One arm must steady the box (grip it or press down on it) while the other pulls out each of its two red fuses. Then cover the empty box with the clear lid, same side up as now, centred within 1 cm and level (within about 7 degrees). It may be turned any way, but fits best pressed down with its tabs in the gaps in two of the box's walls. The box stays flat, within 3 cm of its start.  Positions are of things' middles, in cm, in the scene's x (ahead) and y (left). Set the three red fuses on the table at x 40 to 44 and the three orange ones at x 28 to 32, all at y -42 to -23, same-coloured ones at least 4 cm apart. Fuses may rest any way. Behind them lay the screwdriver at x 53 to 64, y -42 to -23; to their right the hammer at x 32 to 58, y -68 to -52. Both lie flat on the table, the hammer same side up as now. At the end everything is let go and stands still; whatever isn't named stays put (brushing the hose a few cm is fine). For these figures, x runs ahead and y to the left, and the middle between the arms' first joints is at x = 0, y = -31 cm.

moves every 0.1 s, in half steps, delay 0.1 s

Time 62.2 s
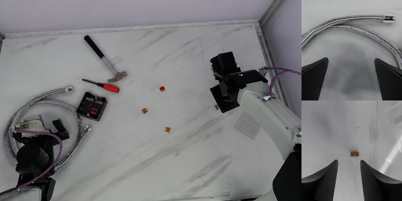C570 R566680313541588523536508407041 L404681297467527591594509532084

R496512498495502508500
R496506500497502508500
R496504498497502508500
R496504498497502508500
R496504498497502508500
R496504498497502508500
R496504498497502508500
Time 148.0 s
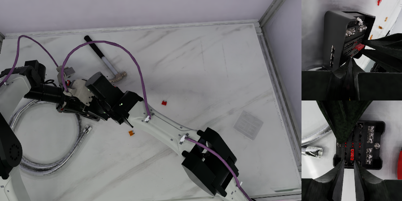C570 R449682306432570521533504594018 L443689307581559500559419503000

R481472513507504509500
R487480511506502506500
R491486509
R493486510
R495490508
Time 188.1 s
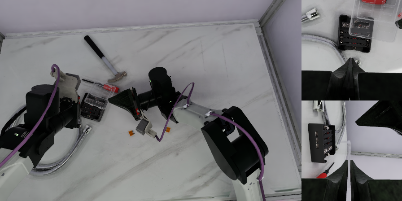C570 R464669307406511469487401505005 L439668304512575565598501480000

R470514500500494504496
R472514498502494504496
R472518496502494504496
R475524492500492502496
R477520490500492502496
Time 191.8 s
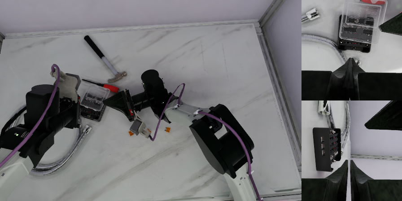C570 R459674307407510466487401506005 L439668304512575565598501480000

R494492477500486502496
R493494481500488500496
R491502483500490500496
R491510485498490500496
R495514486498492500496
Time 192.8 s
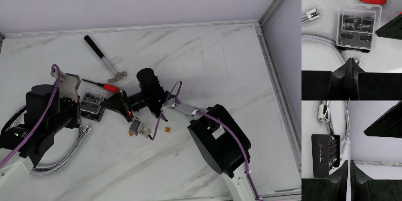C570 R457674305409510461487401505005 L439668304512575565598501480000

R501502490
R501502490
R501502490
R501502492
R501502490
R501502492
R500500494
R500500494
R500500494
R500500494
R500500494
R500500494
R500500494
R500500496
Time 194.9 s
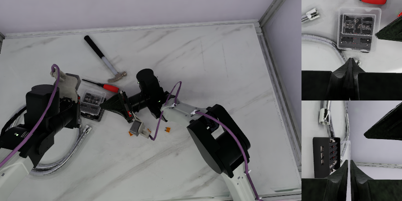C570 R457674303409509459487401505005 L439668304512575565598501480000

R490514495
R490512497
R492512497500498498496
R496512500
R498512502498500498496
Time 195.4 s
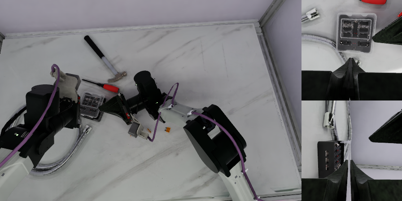C570 R455677302410510457487401506005 L439668304512575565598501480000

R502512500
R502512500
R502510500
R502506500
R502506500
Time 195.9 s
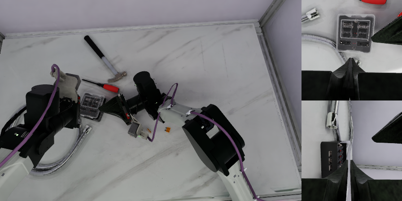C570 R455678302410510457486401506005 L439668304512575565598501480000

R502506500
R502506500
R502506500
R502506500
R502506500
R502504500
R502504500
R502504500
R502504500
R502504500
R502504500
R502504500
R502504500
R502504500
R500504500498500498514
R500504500498500498505
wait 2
R500494502
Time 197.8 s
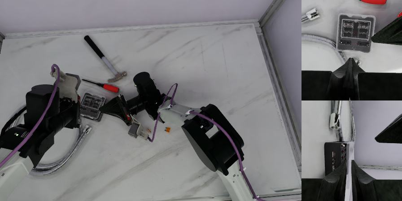C570 R455680302410510457485401508009 L439668304512575565598501480000

R500492502
R500492502
R500490502502500502509
R500490502502500502509
R500490502502500502507
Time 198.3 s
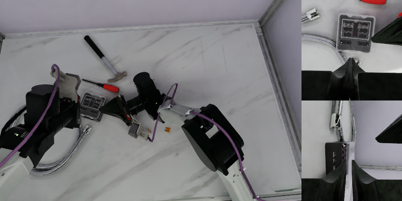C570 R455680302411510457485401507016 L439668304512575565598501480000

R500492504
R500492502
R500492502
R500494502502502500510
R500492504502502500510
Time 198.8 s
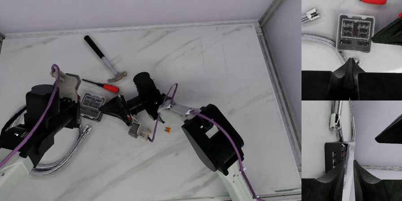C570 R455680302411510456486401507019 L439668304512575565598501480000

R500494502500502500507
hold
hold
R500500504496504496500
hold
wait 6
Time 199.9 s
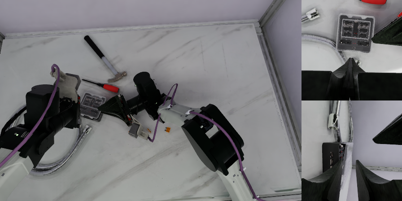C570 R455679302411509456487401506025 L439668304512575565598501480000

hold
hold
hold
hold
hold
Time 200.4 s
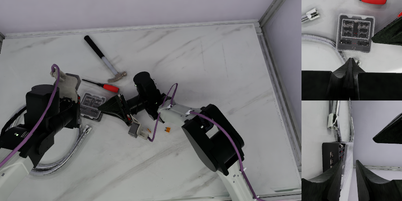C570 R455679302410510457486401507025 L439668304512575565598501480000

hold
hold
hold
hold
R510500497
R519500493
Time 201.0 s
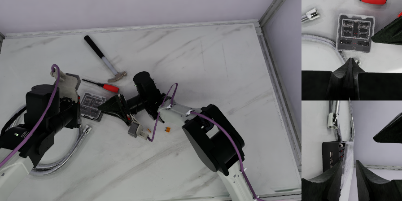C570 R455679302410510457485401507025 L439668304512575565598501480000

R525500492
R531498492
R533492490 L504504506496516506540
R532470496507496509500 L509506513493532510540
R538432499513496513500 L513508519491546515540
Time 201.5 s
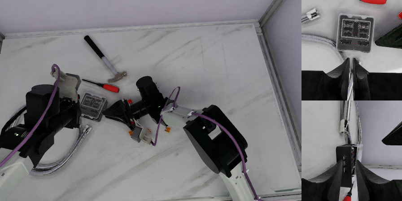C570 R460683299410513458480403513025 L439668305513576564597503477037

R542408497513494513500 L517512519489554515513
R548394500507498515515 L515514515487558517508
R550390504499502516515 L515516511485560517500
R545412517485512519511 L515516509485562517500
R538430529474518520500 L515518507485562517500
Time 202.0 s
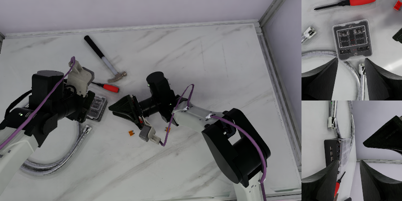C570 R468671300408512464481403516040 L443669311523581554585510449049

R525442542470524522500 L514518505483562517500
R518444550470526522500 L514520505483562515500
R518454558470530520500 L514520503481564515500
R520472558465532517500 L514520499481564515500
R524482558463536517500 L512522497481564515500
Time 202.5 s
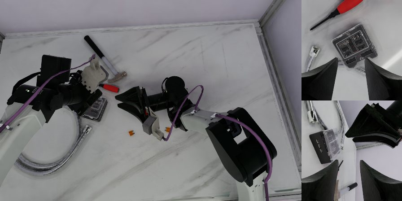C570 R472664307402498479493409541040 L447671316529587540562514423049

R524484560463538515500 L514524495479562514500
R524486560463538515500 L515534489477558512500
R525486562463538515500 L515542485473552512500
R527486564465540515500 L510552475473538508500
R527486564465540515500 L510554471474526504500
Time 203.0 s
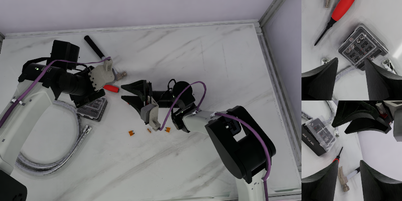C570 R476664316400492503508423564040 L448675319529593524537513408049

R527482564465540515500 L510546469478516498500
R529474566467540516500 L510534473482512497500
R529470566467540516500 L512526479484508495500
R531466567467542514500 L512526479484508495500
R531458567467542516500 L512528479484506495500
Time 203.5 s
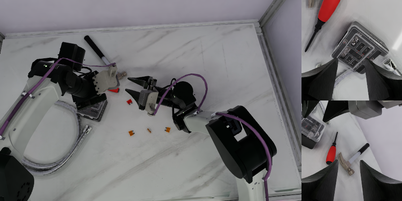C570 R480666326404494529527444578040 L448681317528595517532507406049

R531454567469542516500 L512528479484506495500
R529454566469540516500 L512526479486506495500
R529456568469540516500 L512526479486506495500
R527450570469540516500 L512528479484506495500
R525440572471540516500 L512532479484506495500
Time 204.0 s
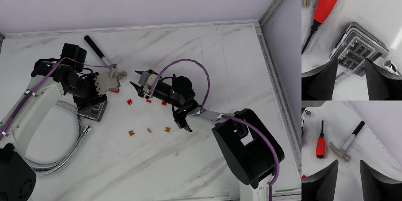C570 R485668335415504552548467581040 L448683317527595515532506405049

R525436572473540516500 L512532479484506495500
R525436572473540516500 L510530477484506495500
R525442568475538516500 L510530477484506495500
R521446562479534514500 L510530477484506495500
R520446554483530515500 L510530477484506495500
